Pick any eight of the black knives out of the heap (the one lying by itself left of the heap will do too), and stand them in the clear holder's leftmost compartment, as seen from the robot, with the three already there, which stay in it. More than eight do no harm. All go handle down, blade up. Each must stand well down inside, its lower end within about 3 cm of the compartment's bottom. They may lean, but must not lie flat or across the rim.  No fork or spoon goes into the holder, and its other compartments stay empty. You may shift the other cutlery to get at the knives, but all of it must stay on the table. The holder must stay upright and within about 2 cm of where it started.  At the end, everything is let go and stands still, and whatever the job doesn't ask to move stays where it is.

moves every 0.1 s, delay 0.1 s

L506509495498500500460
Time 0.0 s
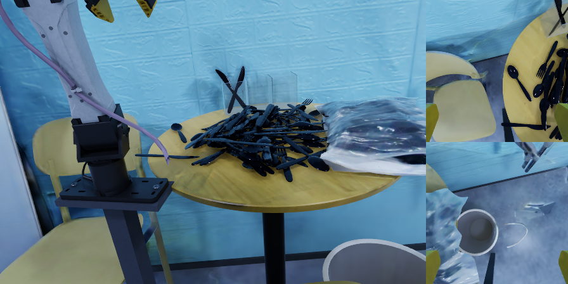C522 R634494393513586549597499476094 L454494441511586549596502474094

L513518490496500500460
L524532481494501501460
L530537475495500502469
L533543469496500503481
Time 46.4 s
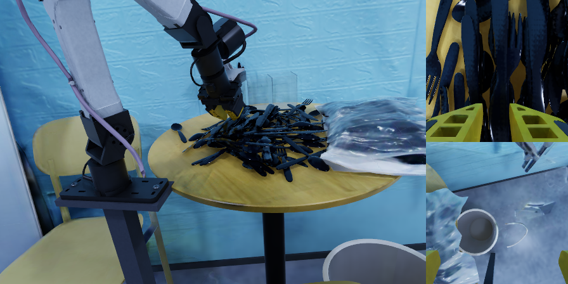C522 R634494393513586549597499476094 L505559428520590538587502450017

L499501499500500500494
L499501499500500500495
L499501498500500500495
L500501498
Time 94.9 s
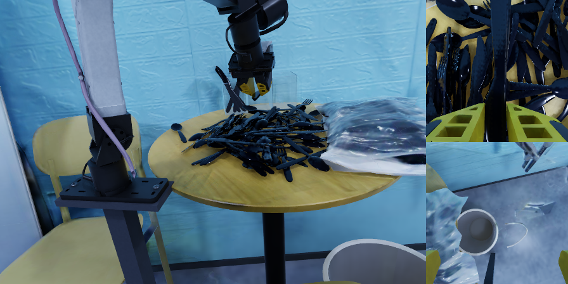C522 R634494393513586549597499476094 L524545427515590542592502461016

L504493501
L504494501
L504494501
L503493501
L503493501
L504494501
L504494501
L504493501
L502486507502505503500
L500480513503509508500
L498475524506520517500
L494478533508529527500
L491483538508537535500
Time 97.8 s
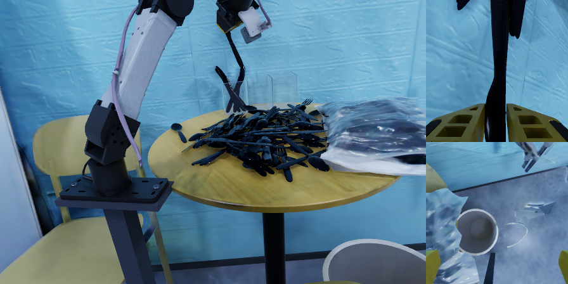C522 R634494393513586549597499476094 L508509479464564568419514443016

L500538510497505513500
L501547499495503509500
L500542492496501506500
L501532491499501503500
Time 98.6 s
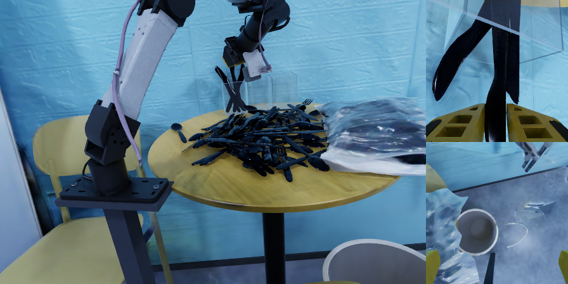C522 R634494393513586549597499476094 L510535480460562567415503447016

L498504496
L498499497
L498498497
L498498497
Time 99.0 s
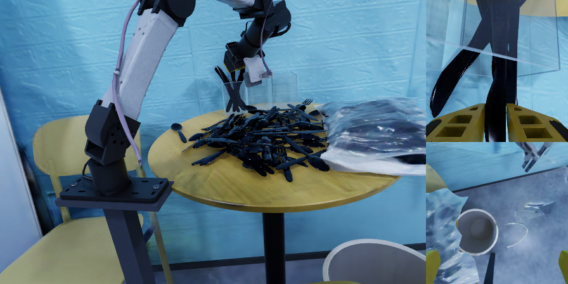C522 R634494393513586549597499476094 L510536479459562567415503447016

L498497498
L499497498
L499497498
L499497498
L499497498
L499497498
L499497498
L499498498
L499499498
L500499498
L500499498
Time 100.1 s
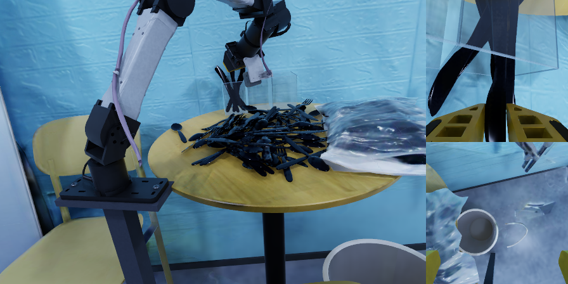C522 R634494393513586549597499476094 L510535479459561568416503447016

L500499498
L500499498
L500499498
L500499498
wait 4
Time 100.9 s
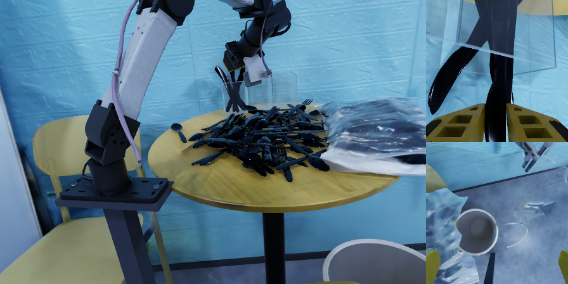C522 R634494393513586549597499476094 L510535479459561568415503447016

hold
L500500500500500500515
L500500500500500500515
L500500500500500500509
hold
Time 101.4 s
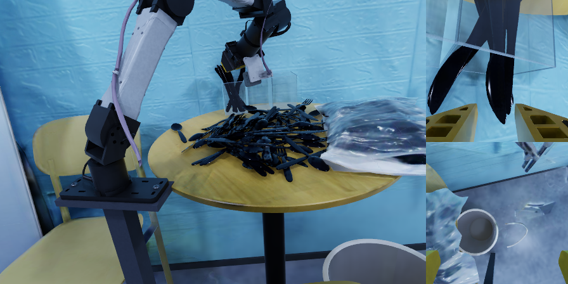C522 R634494393513586549597499476094 L510535479459561568415503447030

hold
hold
L505495491499499497500
L511489481497499495500
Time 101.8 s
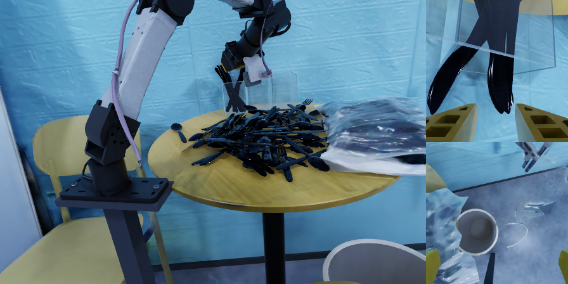C522 R634494393513586549597499476094 L510535479459561568416503446030

L523494460492496486500
L536499448490493476500
L544507437487487467500
L545513430484482464500
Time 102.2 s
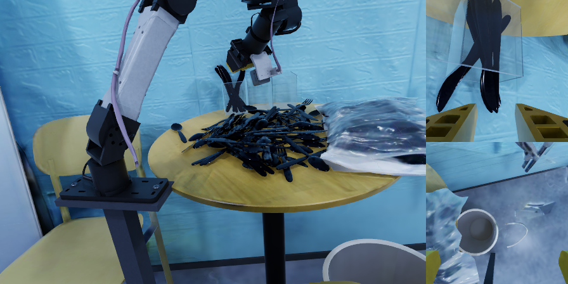C522 R634494393513586549597499476094 L516535462464572559418505443030

L544514426481477464500
L543512422479475465500
L543508420478472467500
L542504417477471469500
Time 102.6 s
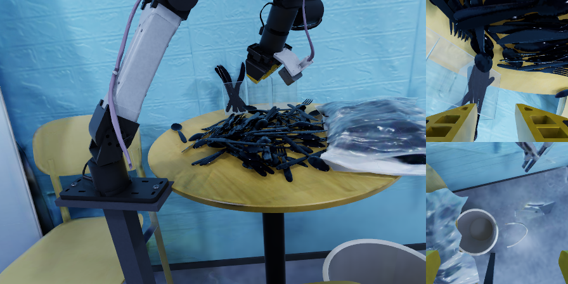C522 R634494393513586549597499476094 L529540435480591536437516424030

L538503419476471474500
L534502422475472478500
L527503433476475483500
L522503442478478487500
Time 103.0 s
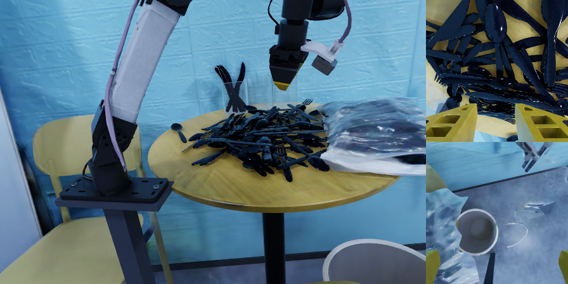C522 R634494393513586549597499476094 L538540415493598518457513411030

L514505457482483492500
L509508468486488495500
L505507480490492497500
L503504488492496498500
